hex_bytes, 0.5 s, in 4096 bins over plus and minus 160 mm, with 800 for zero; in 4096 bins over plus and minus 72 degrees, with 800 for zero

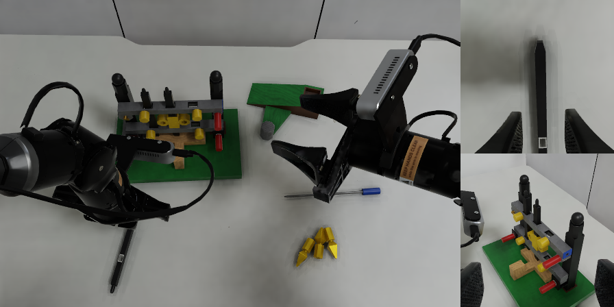R 83 464 286, -83 28 48, 50 -1 86, 69. L -165 638 222, 0 100 1, 98 0 -18, 25. Camera 700, 0 89 47, 100 0 0

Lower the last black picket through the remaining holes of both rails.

8008008008008008004C0808803924800800800BD9
